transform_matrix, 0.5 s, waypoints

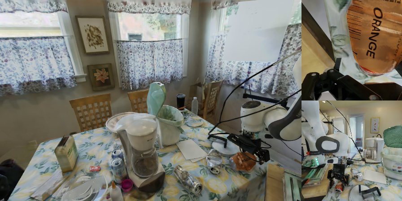R 195 -293 38, -17 -16 -97, 86 -50 -7, 88. Camera 230 476 639, 63 -69 -36, -75 -65 -6
matrix: 0.471 0.865 -0.173 0.195 0.854 -0.497 -0.156 -0.293 -0.221 -0.075 -0.972 0.038; gripper: 0.088

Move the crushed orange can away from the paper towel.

matrix: 0.489 0.857 -0.162 0.204 0.850 -0.510 -0.130 -0.292 -0.194 -0.074 -0.978 0.020
